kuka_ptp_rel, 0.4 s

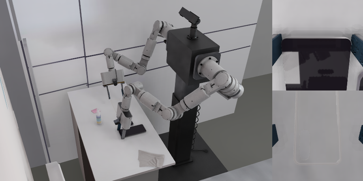R joints -66 97 120 -99 17 129 -103, 420 -237 64, 1 54 -84, 100 -1 1, 93. L joints -131 -109 153 -64 -20 94 -64, 490 88 14, 17 0 -99, 1 -100 0, 75. Camera 872 1410 1275, -28 -78 -56, -94 34 0

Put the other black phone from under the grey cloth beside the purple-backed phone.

R: GRIP(94.0)
L: PTP_REL {A1 -0.03, A2 -0.04, A3 -0.09, A4 -0.01, A5 0.03, A6 0.03, A7 -0.22}
L: GRIP(94.0)
